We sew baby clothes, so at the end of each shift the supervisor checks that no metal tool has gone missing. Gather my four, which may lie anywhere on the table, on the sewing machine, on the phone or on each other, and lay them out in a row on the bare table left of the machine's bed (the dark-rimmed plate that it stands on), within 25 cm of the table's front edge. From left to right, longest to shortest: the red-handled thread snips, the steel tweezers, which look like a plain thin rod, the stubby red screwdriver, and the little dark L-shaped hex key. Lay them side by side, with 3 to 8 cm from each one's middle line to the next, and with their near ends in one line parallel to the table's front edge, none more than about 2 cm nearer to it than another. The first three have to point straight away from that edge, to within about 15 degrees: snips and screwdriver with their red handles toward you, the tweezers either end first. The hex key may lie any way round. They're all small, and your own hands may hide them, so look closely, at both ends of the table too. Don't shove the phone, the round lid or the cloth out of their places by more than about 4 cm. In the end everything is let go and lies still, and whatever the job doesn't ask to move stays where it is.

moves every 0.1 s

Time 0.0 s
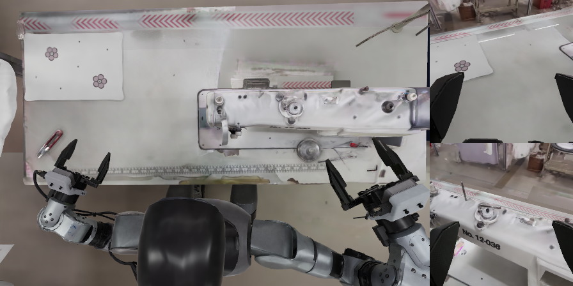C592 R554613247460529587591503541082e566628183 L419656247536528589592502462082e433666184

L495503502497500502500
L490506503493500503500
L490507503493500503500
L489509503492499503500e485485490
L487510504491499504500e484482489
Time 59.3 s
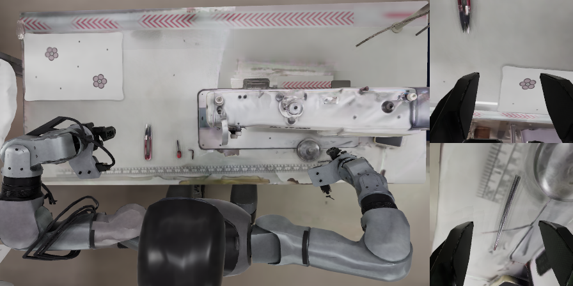C592 R579687234512599503464501593057e564604206 L425658256501598517400502493054e409613212

R512496501501502497500
R512496501501501497500
R512495501501501496500
R508497500501501497500
R505498500
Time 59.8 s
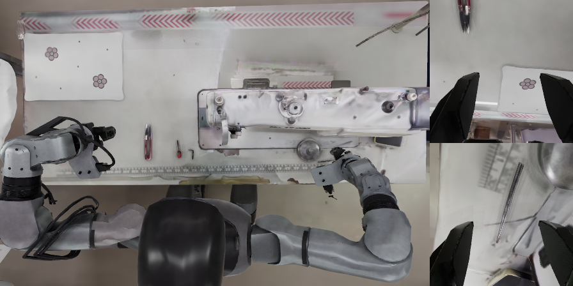C592 R582686235515599504465501594057e564603206 L425658256501598517400502493054e409613212

R502499500
hold
hold
hold
hold
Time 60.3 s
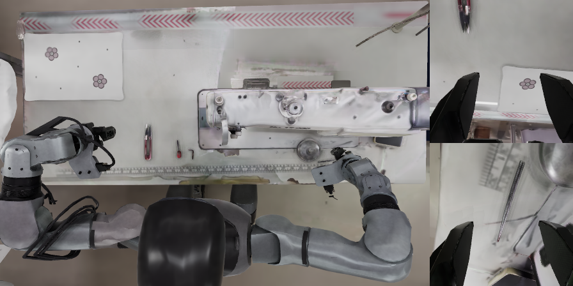C592 R582686235515599504465501594057e564603206 L425658256501598517400502493054e409613212

R500503501500502500469
R501506501500504500469
R501507501500505500483
R501507501499506500500
R501508501499507500500
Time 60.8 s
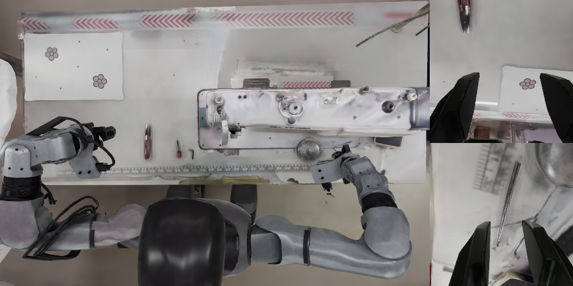C592 R582688235515599504469500595026e565605206 L425658256501598517400502493054e409613212

R501508501499507499500
R501507501500506499500
R500507502500506500500
R499508501499506501500
R500507501499504500500
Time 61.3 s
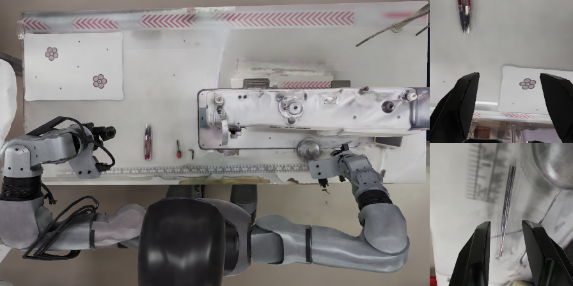C592 R583692236515599502479501598026e566609207 L425658256501598517400502493054e409613212

R500506501
R500505501
R500500500
R500500500
R498501499
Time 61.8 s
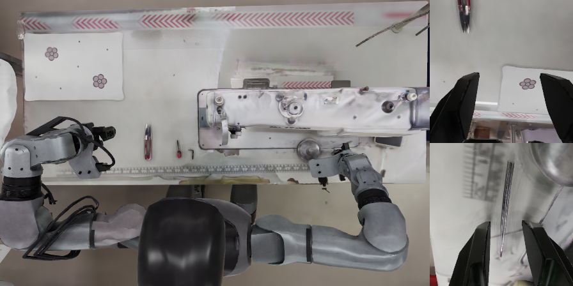C592 R583692236516599502480501598026e567610207 L425658256501598517400502493054e409613212

hold
hold
hold
R498501500500500500474
R499500500501500500474
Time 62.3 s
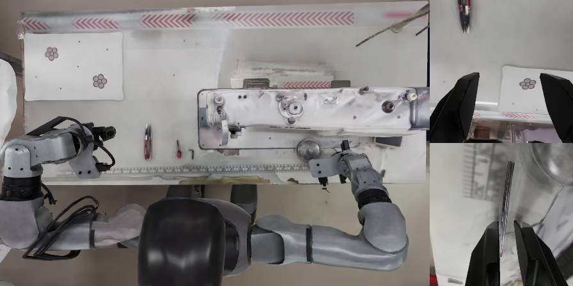C592 R583692236516599502480501598008e567609207 L425658256501598517400502493054e409613212

R498495500501500501488
R499490499
R497482500
R494477500
R494484501
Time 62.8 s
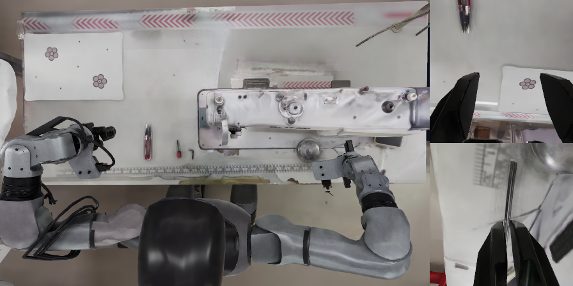C592 R583686235517599502480502598004e565605206 L425658256501598517400502493054e409613212

R495494502
R497499503
R499499503
R499499502
R499499502
R499499502
hold
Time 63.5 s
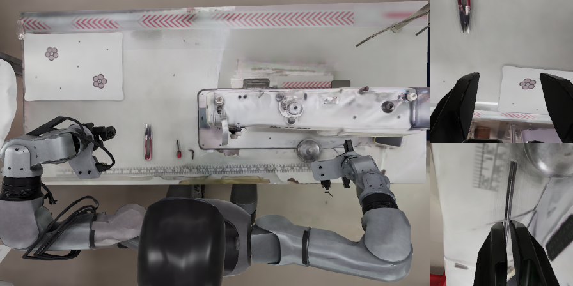C592 R582685235516599502480501598004e564603206 L425658256501598517400502493054e409613212

hold
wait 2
R490500496497500503496
R480499491493499507496
R469499486489498512496
R463499482486498514496
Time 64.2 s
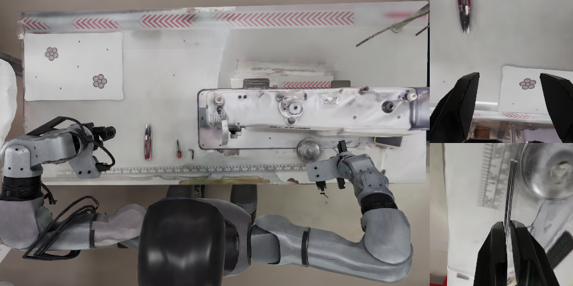C592 R575685233507600496479506598004e564603206 L425658256501598517400502493054e409613212

R468499485489498512496
R467496486489497512496
R464493486489496514496
R467492488490496513496
R466490488491495513496
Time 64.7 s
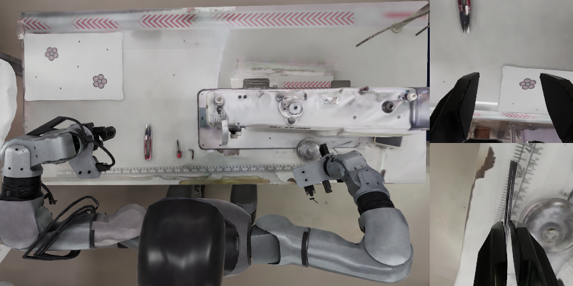C592 R561682229488598482472514595004e564603206 L425658256501598517400502493054e409613212

R463488488491494514496
R466489490492494513496
R466487492492493514496
R464484493492492515496
R466485493494493514496
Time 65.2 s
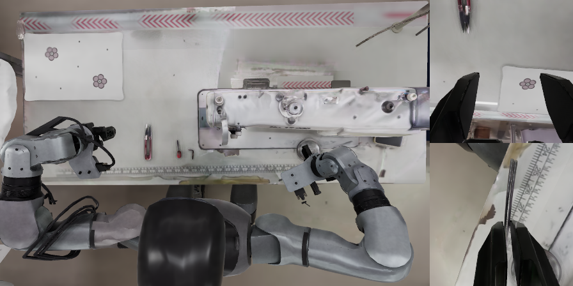C592 R548677226473592472462517591004e564603206 L425658256501598517400502493054e409613212

R462481495495492516496
R457476497495491519496
R452470501496490522496
R451468504497490523496
R452465507499491524496
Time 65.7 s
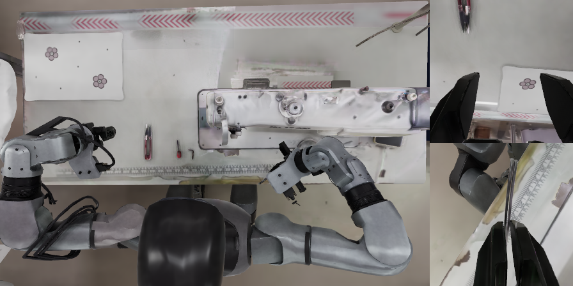C592 R528666228451579463446506584004e566607208 L425658256501598517400502493054e409613212

R453462510500492524496
R454459512499494523496
R453457513499495523496
R456456512497497522496
R458456511496498520496
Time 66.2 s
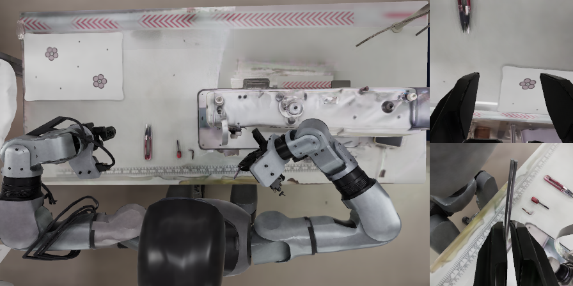C592 R507648235429558460442484580004e567617216 L425658256501598517400502493054e409613212

R461456509493498518496
R462457509492498517496
R462460507490499514496
R461462507489499512496
R460467504489499508496
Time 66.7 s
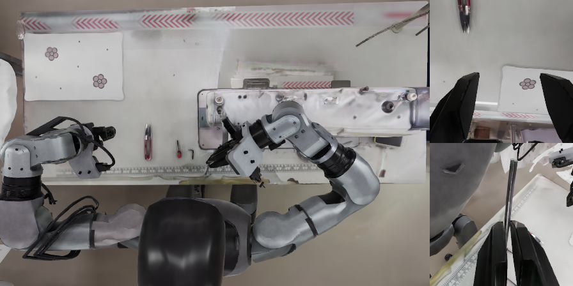C592 R489630239420536452443480580004e561623231 L425658256501598517400502493054e409613212

R459471503488499506496
R459480500490499501496
R459486498491498497496
R472493498495499497496
R473501497497499494496e474499517
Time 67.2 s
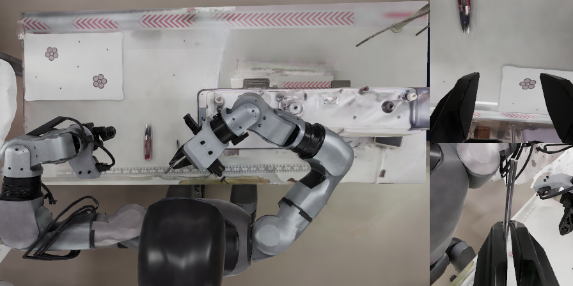C592 R473623239421530446441490580004e549621243 L425658256501598517400502493054e409613212

R468506494500499492496e469498518
R472505494502498493496
R475512497506500492496
R473519496508499490496
R474519494509498490496
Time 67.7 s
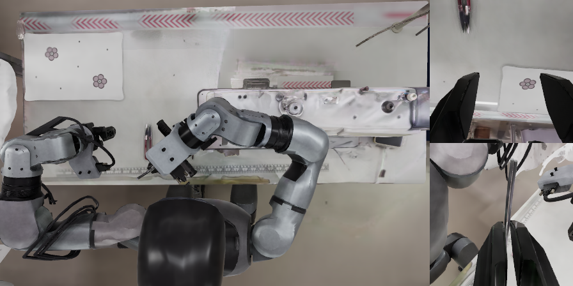C592 R462628236427540444437495578004e538620249 L425658256501598517400502493054e409613212

R477525498512498490496
R478530499514498490496
R482525499513498492496
R484526501515497492496
R484530502518496491496
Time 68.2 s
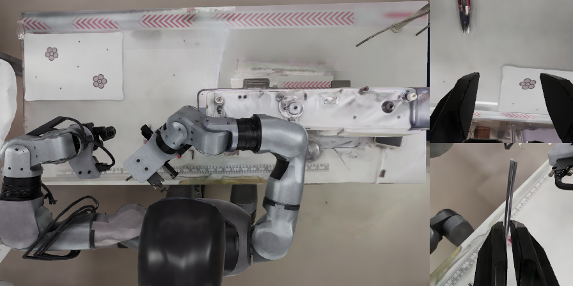C592 R453642235439562451433493574004e527617251 L425658256501598517400502493054e409613212

R488522501514497494496
R490523504516496495496
R490526504518495495496
R489531505522492494496
R491531508523491494496
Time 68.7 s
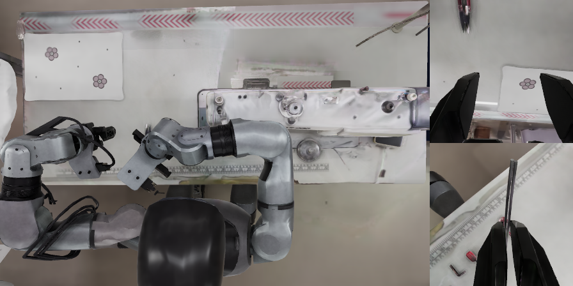C592 R450655237451580464426484566004e518616251 L425658256501598517400502493054e409613212

R493530509523490494496
R495529510523489495496e482504497
R496527510522488495496e484505497
R497526511522487495496
R500524511521486495496
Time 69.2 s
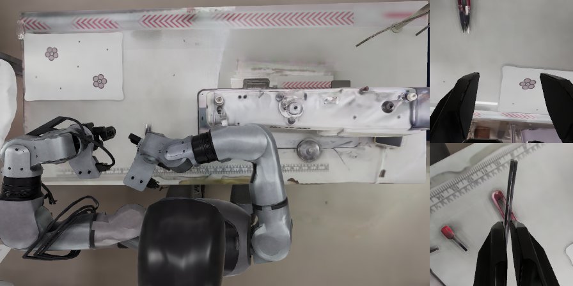C592 R449667241462591483417475549004e511617250 L425658256501598517400502493054e409613212

R501523510521485495496
R501522510520484495496
R500522510519483495496
R502521511518482495496
R503521511518482495496
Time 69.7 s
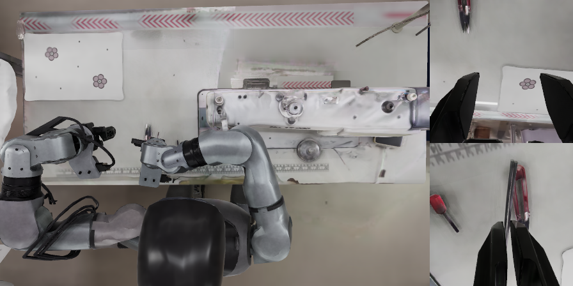C592 R452680245475597503405475519004e506617249 L425658256501598517400502493054e409613212

R503519509516483496496
R502517508514484496496
R501514506511487497496
R500512504508490498496
R498508502505493499496
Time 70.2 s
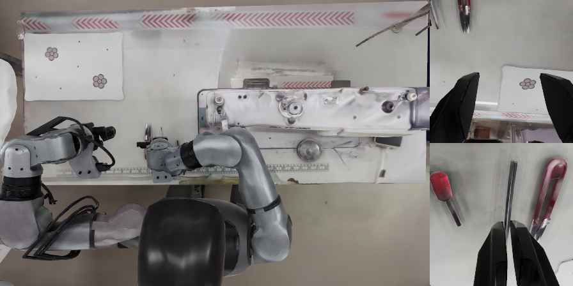C592 R454687248480597513402480499004e503619248 L425658256501598517400502493054e409613212

R497507500503495500496
R496507498502497501496
R496507498501497501496
R496506499
R496505499
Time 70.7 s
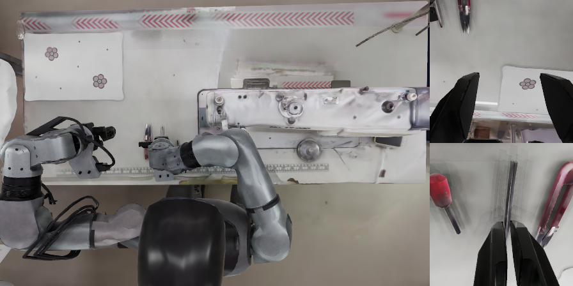C592 R454691249480597514402481496004e502621247 L425658256501598517400502493054e409613212

R496504498
R496503498
R496501498
R496500497
R496500497
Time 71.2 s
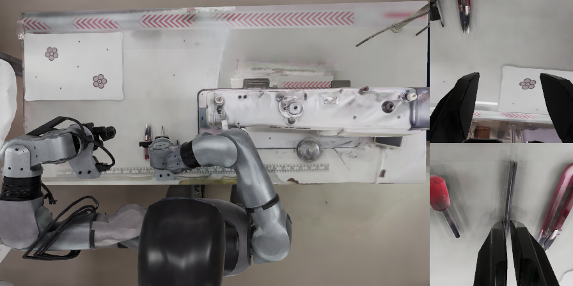C592 R454692249480597515402480496004e502621247 L425658256501598517400502493054e409613212

R496500497
R497500497
R499500497
R499500498
R499500498
hold
R500499499500500500515
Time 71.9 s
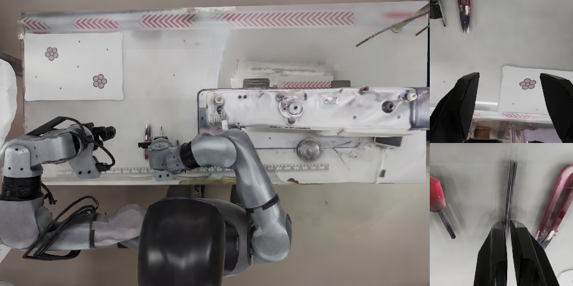C592 R453692249479597515402480495006e502621247 L425658256501598517400502493054e409613212

R500499499500500500515
R500493499500500500511
R502487500
R504479498500501499537
R507474497500501499536
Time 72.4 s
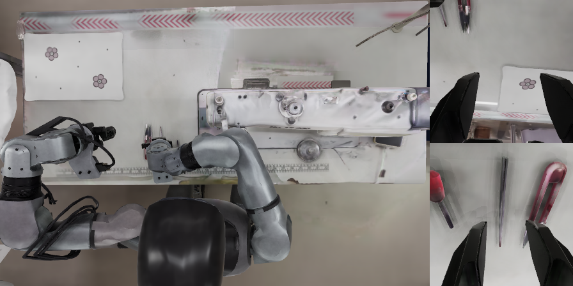C592 R453687248477596515403478493042e503618248 L425658256501598517400502493054e409613212

R504464507495507502521
R499455517491512505500
R495448523488515507500
R493446524487516508500
R493445524487516509500
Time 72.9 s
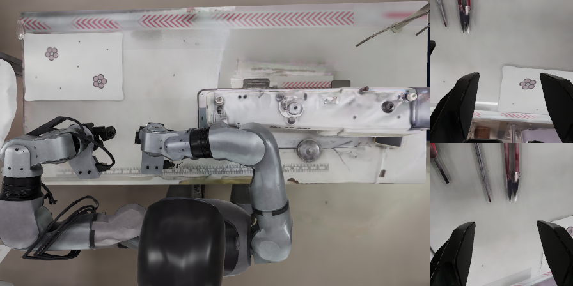C592 R453668257471595508406470515054e511611249 L425658256501598517400502493054e409613212

R493445525487516509500e511493501
R496462516492510506500e506497501
R498480507496505503500
R501493502
R501496502
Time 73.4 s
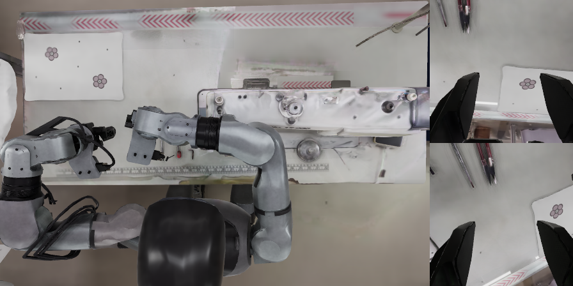C592 R451657262465594503410466527054e513610250 L425658256501598517400502493054e409613212

R501497502
R501497501
R501497500
hold
hold
